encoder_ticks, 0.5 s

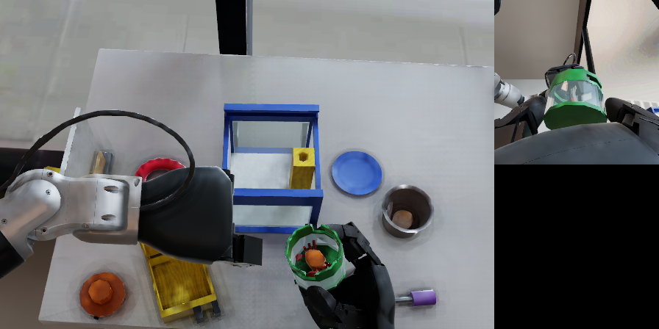R joints 0 -34 57 0 75 -47 1, 230 -69 160, 15 61 78, 99 -15 -7, 57, tips -19 51 130, -21 118 124, -50 42 51. L joints -67 67 -63 -14 23 -41 2, 229 44 190, 21 -19 -96, -29 -95 13, 31, tips -5 55 121, -1 97 124, 41 35 57. Camera 6 4 773, 49 1 -87, 1 -100 -1
2048,1656,2701,2047,2905,1514,2056,57,-19,51,130,-21,118,124,-50,42,51,1288,2812,1328,1889,2309,1586,2068,31,-5,55,121,-1,97,124,41,35,57

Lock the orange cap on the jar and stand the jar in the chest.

2048,1656,2701,2047,2905,1514,2056,40,-19,51,130,-21,118,124,-50,42,51,1485,2992,1397,1765,2441,1727,2152,45,-4,53,122,-1,98,124,41,35,57
